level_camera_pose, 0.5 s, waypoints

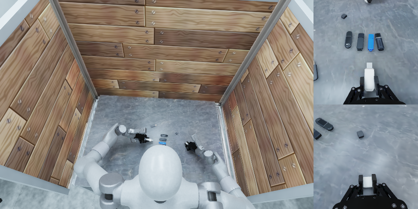R 284 1337 499, -44 63 63, 83 2 56, 17. L -41 1309 522, 77 63 0, -1 1 -100, 19. Camera 1356, 2 84 55, 100 -3 0
R571834375456563563583502556017 L490827380577563500499501400019

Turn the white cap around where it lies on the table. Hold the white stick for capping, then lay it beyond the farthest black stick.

R573833377426564522528500596000 L491827379577563500499501400000
